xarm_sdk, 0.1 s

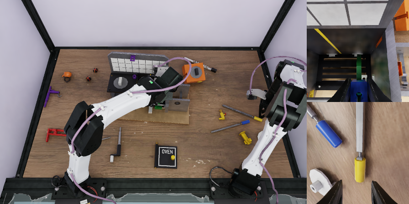R 320 -472 47, -28 13 -95, 85 -42 -30, 30. L 374 -8 162, 64 -6 -77, -8 -100 1, 17. Camera -178 25 979, 51 -1 -86, 0 -100 1
right.set_servo_cartesian([320.5, -472.2, 46.7, -162.4, 0.5, 63.9])
right.set_gripper_position(267)
left.set_servo_cartesian([374.1, -8.0, 162.4, 179.1, -40.0, -3.8])
left.set_gripper_position(146)

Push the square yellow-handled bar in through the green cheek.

right.set_servo_cartesian([319.9, -471.6, 37.6, -163.5, 0.3, 63.7])
right.set_gripper_position(273)
left.set_servo_cartesian([374.2, -7.9, 162.4, 179.1, -40.0, -3.8])
left.set_gripper_position(0)
